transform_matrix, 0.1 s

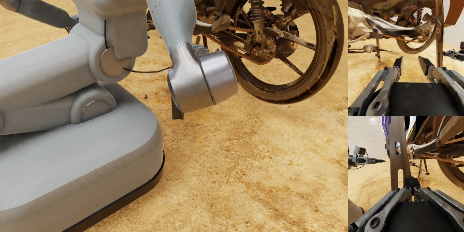R 290 -20 317, 51 84 -15, 84 -53 -13, 2. L 258 219 342, 83 -53 -20, -48 -84 25, 41. Camera -392 -784 767, 51 63 -59, 78 -63 0
right matrix: 0.190 0.836 0.514 0.290 0.056 -0.532 0.845 -0.020 0.980 -0.132 -0.148 0.317; gripper: 0.002
left matrix: 0.298 -0.477 0.827 0.258 0.116 -0.842 -0.527 0.219 0.948 0.253 -0.195 0.342; gripper: 0.041

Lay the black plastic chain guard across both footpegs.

right matrix: 0.198 0.791 0.579 0.296 -0.008 -0.589 0.808 -0.017 0.980 -0.165 -0.111 0.331; gripper: 0.000
left matrix: 0.281 -0.489 0.826 0.257 0.170 -0.821 -0.545 0.189 0.944 0.294 -0.148 0.355; gripper: 0.040
